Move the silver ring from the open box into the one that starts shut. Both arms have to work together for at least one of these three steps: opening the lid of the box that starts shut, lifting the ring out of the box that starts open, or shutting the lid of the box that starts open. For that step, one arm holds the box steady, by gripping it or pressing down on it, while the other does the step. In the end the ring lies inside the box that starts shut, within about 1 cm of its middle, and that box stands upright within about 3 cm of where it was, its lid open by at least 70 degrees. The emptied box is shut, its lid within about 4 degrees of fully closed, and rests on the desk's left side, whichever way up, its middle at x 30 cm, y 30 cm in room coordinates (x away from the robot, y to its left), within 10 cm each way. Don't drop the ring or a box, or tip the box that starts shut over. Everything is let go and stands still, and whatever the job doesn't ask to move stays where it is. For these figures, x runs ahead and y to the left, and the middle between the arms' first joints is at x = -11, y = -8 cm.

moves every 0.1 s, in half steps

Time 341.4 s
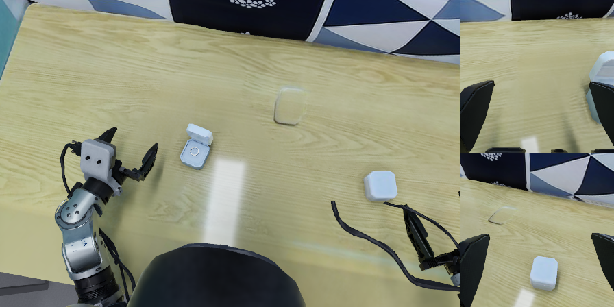C572 R572631274476523594597504524082e553642210 L455658308537529588593495463082e452650225

Le473492491
Le446484482
L506500499e427474480
L510498501501502494500e430468484
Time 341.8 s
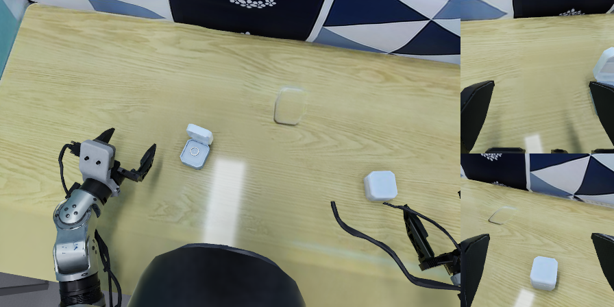C572 R572631274476523594597504524082e553642210 L454658307536531588593498463082e443647223

L508498501501500494500e430462490
L508498501501500494500e433458497
Le428448502
L498504498e426440506
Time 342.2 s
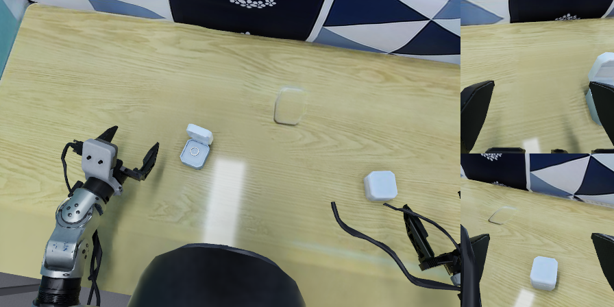C572 R572631274476523594597504524082e553642210 L456657308538528588592497462082e433641222

L496506496496496496500e429434514
L492508497496496498500e434430522
L490508497496496498500e439426531
L488508497496494500500e448424538
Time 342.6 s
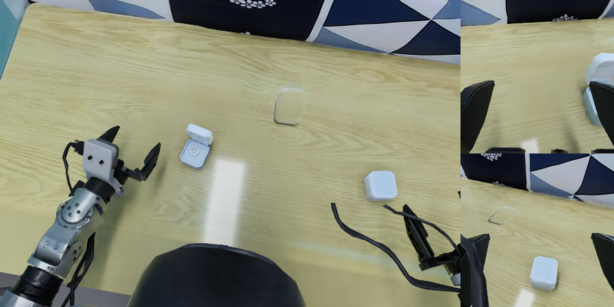C572 R572631274476523594597504524082e553642210 L456657308539528588592496461082e423632225

L488508497496494500500
L486508498496494500500
L486504500496496502500
L488502501
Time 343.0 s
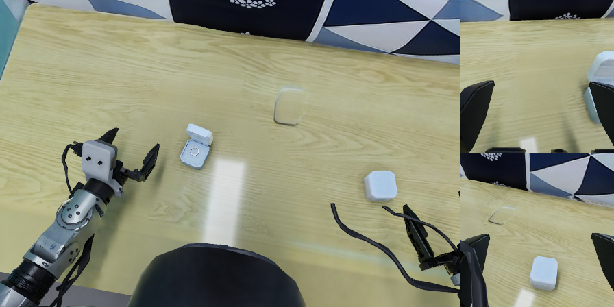C572 R572631274476523594597504524082e553642210 L455658307537529588593495463082e420627228

L492500501
L496500500
hold
R500528504502506500500 L514510484492500505500
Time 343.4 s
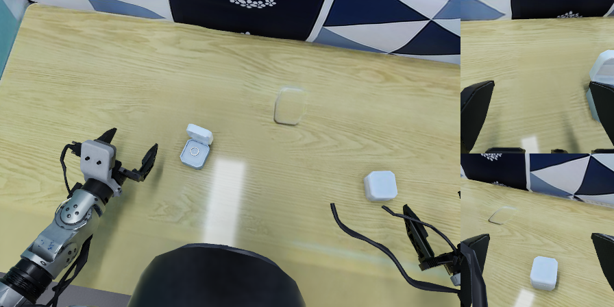C572 R571631274476523594597505524082e551642209 L455658307536530588593496464082e419626228

R501556508504510500500 L530518466485500510500
R506594515506518497500 L566530442475502513500
R506616521507522493500 L589538430468502518500
R504616522507522491500e434514499 L596540437468504518500
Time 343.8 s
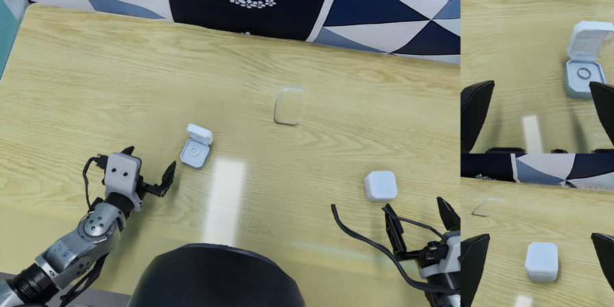C572 R572649276488520597599506512082e540646209 L465663299532545583594497465082e420626229

R502604520507518489500 L590542446470504517500
R502576514505514491500 L567544466473502513500
R499558510506510495500 L546542483477504513500
R497526508504504496500 L523528491485504508500
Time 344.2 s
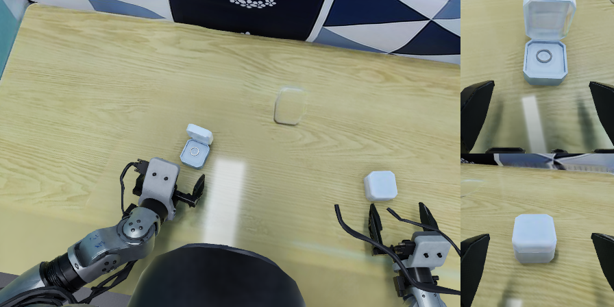C572 R573663277497519598600502502082e534647210 L476668295530558576593499464082e424633235

R497510506 L507518493492502505500
R497498506 L503508494
R497496506 L504502498
R497494506
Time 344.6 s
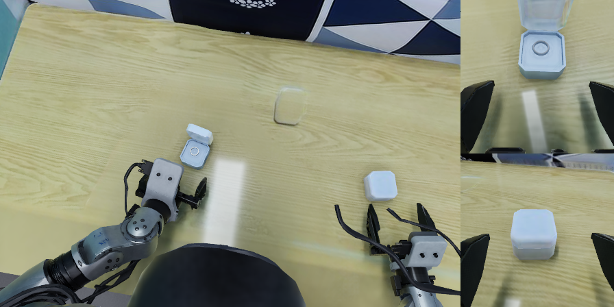C572 R573664277498519598600501502082e534647210 L477670294529560575593499464082e425634236

R497494506
R496494504
R498496504
R500496502
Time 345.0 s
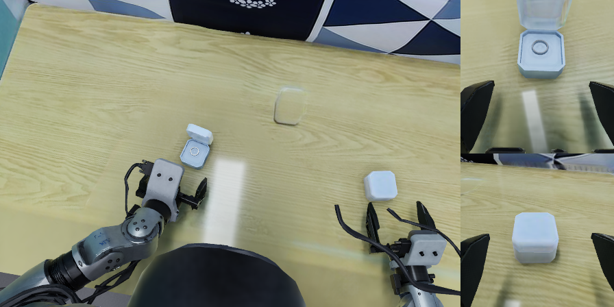C572 R572664278497518598600501503082e534647210 L477670294529560574593499464082e425634236

hold
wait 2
R496512517 L508510517
R494526533 L514522533500502500500
R493532543500502500484 L511534541498502502488
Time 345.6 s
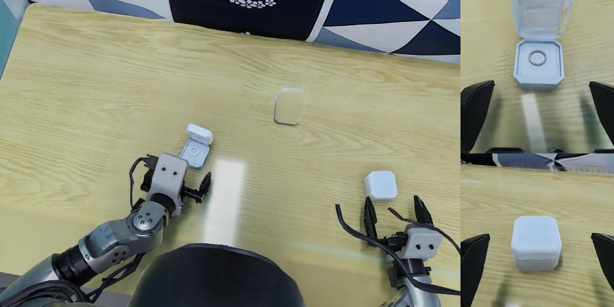C572 R572666282498517599600501502078e535647213 L479671298530559575593499463079e427636238

R495530543498502500484 L508540535496502502488
R495520531498500500492 L503530524498502502493
R496514521 L500522516
R497508510 L499510508500500502494
